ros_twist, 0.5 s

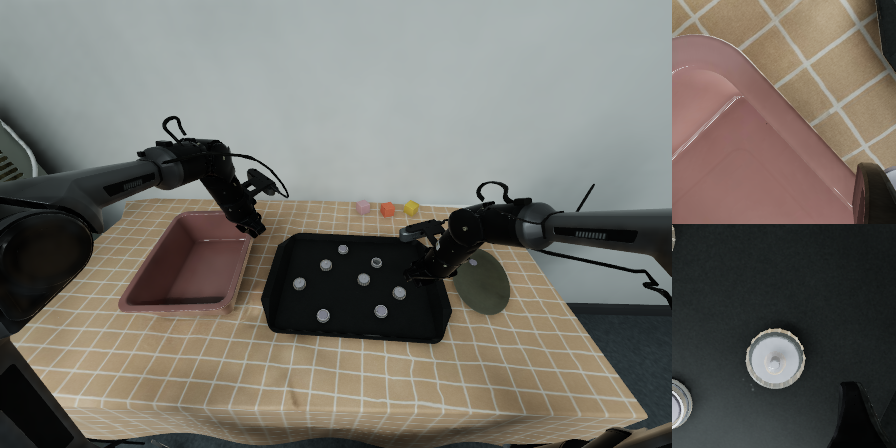R 319 -195 60, 19 6 -98, 32 -95 1, 33. L 421 208 123, 22 -7 -97, -67 -73 -10, 19. Camera -2 13 534, 73 -1 -68, -1 -100 0

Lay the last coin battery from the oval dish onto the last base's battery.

right_twist: {linear: {x: 0.040, y: -0.078, z: -0.001}, angular: {x: -0.02, y: 0.09, z: -0.25}}
right_gripper: {position: 0.035}
left_twist: {linear: {x: -0.014, y: -0.132, z: -0.029}, angular: {x: -0.03, y: 0.06, z: -0.04}}
left_gripper: {position: 0.013}
